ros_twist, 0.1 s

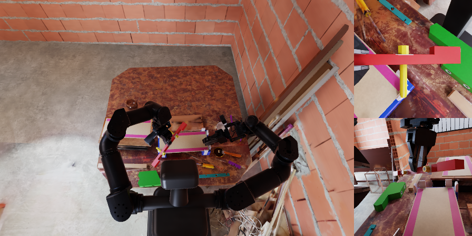R 341 -179 262, -17 90 -41, -4 -42 -91, 28. L 372 52 192, -24 -16 -96, 69 67 -28, 16. Camera -90 4 1328, 49 -1 -87, -4 -100 -1

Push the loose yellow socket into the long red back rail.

right_twist: {linear: {x: 0.000, y: 0.000, z: 0.000}, angular: {x: 0.00, y: 0.00, z: 0.00}}
right_gripper: {position: 0.029}
left_twist: {linear: {x: 0.037, y: -0.028, z: -0.011}, angular: {x: 0.07, y: 0.13, z: 0.70}}
left_gripper: {position: 0.000}
